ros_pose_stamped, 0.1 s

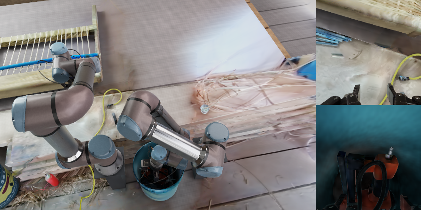R -16 35 -108, 0 9 -100, 100 -2 0, 87. L 423 435 250, 0 0 -100, 36 -93 0, 49. Camera -491 78 1363, 55 -7 -83, -13 -99 0
right_pose: {position: {x: -0.0157, y: 0.0352, z: -0.1082}, orientation: {x: -0.714, y: -0.698, z: -0.031, w: 0.031}}
right_gripper: {position: 0.0873}
left_pose: {position: {x: 0.4225, y: 0.4347, z: 0.2497}, orientation: {x: 0.983, y: 0.183, z: 0.000, w: 0.001}}
left_gripper: {position: 0.0494}

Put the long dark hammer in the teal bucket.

right_pose: {position: {x: -0.0155, y: 0.0334, z: -0.0852}, orientation: {x: -0.715, y: -0.698, z: -0.030, w: 0.031}}
right_gripper: {position: 0.0876}
left_pose: {position: {x: 0.4226, y: 0.4347, z: 0.2497}, orientation: {x: 0.983, y: 0.184, z: 0.000, w: 0.001}}
left_gripper: {position: 0.0502}
